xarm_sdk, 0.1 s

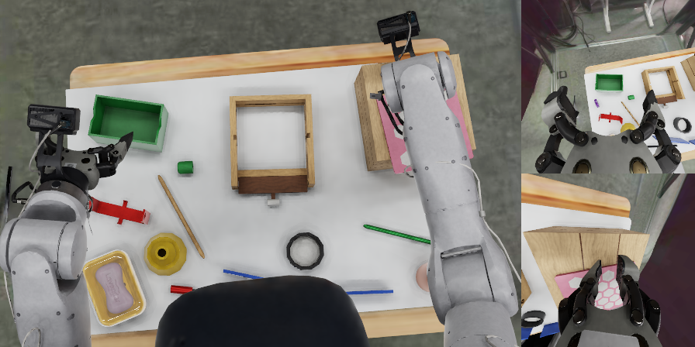R 544 -338 128, 28 -27 -92, 12 -94 31, 26. L 456 244 285, 79 -13 -59, -15 -99 1, 121. Camera 186 -9 1345, 17 -1 -99, -8 -100 0
right.set_servo_cartesian([543.9, -337.9, 128.1, 161.3, -13.5, 11.7])
right.set_gripper_position(182)
left.set_servo_cartesian([456.4, 243.8, 284.8, 179.2, -53.6, -8.0])
left.set_gripper_position(850)

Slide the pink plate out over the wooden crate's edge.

right.set_servo_cartesian([535.9, -339.8, 127.1, 161.5, -13.1, 11.3])
right.set_gripper_position(186)
